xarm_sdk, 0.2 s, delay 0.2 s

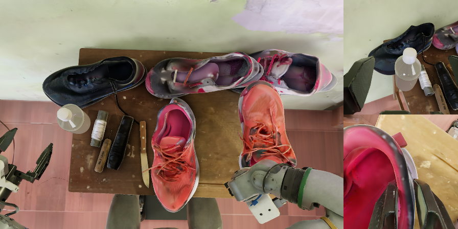R 150 -219 94, 8 -34 -94, -45 82 -34, 16. L 234 272 214, 87 -39 -29, -39 -92 7, 82. Camera 163 -8 880, 18 -2 -98, -1 -100 2
right.set_servo_cartesian([149.8, -218.9, 94.2, -160.1, -5.0, -152.9])
right.set_gripper_position(168)
left.set_servo_cartesian([233.7, 272.1, 214.1, 166.3, -72.8, -9.9])
left.set_gripper_position(850)

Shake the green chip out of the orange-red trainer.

right.set_servo_cartesian([175.6, -211.1, 91.6, -157.2, 3.4, -152.1])
right.set_gripper_position(0)
left.set_servo_cartesian([233.7, 272.2, 214.1, 166.4, -72.8, -10.0])
